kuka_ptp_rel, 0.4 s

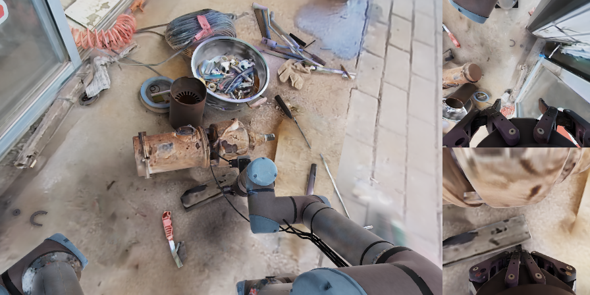R joints 93 -92 146 -153 -90 177, 344 -232 19, 14 1 -99, 11 -99 0, 0. L joints -46 -53 -111 -86 71 43, 371 436 414, 47 0 -88, 3 100 1, 88. Camera 3 4 999, 46 -17 -87, -4 -98 17

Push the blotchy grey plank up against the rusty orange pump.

R: PTP_REL {A1 -0.47, A2 2.85, A3 -2.98, A4 0.15, A5 0.52, A6 -3.67}
